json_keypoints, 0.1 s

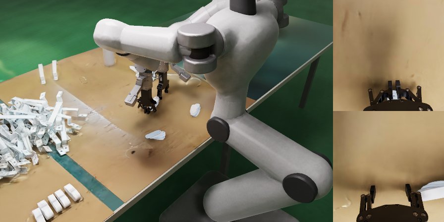R 436 -88 13, 0 -1 -100, -29 96 0, 61. L 390 72 9, 0 0 -100, 96 29 0, 7. Camera -499 892 876, 55 -59 -58, -73 -68 0
{"right": {"points": [436.8, -87.1, 133.1, 448.0, -126.3, 13.3, 424.4, -49.1, 13.0]}, "left": {"points": [390.5, 71.7, 128.6, 403.3, 76.1, 8.6, 377.2, 68.2, 8.7]}}

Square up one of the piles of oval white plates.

{"right": {"points": [436.8, -87.2, 133.1, 448.2, -127.1, 13.3, 424.2, -48.6, 12.9]}, "left": {"points": [394.3, 55.0, 128.6, 406.9, 59.1, 8.6, 381.2, 51.4, 8.7]}}
